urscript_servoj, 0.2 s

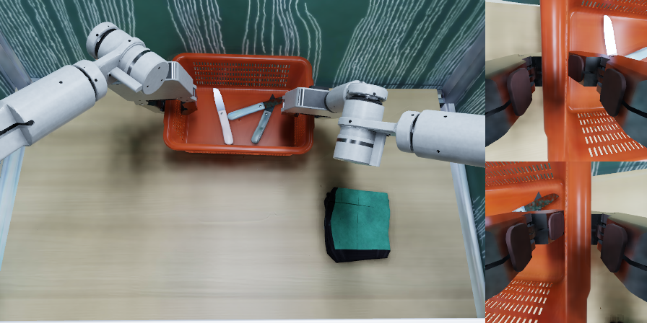R joints 18 85 -39 -81 -89 -42 -96, 699 -186 80, 43 14 -89, -8 -98 -19, 16. L joints -26 95 50 -56 -144 52 -38, 708 111 79, 24 -17 -95, -7 -98 16, 15. Camera 64 -37 1216, 40 0 -92, -1 -100 0
servoj([0.3220, 1.4880, -0.6724, -1.4090, -1.5597, -0.7383, -1.6732]) # right
rq_move(216) # right
servoj([-0.4512, 1.6588, 0.8801, -0.9795, -2.5073, 0.9033, -0.6569]) # left
rq_move(217) # left

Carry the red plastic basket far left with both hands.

servoj([0.3247, 1.4845, -0.6721, -1.4142, -1.5600, -0.7362, -1.6684]) # right
rq_move(217) # right
servoj([-0.4548, 1.6585, 0.8807, -0.9841, -2.5078, 0.9025, -0.6591]) # left
rq_move(218) # left
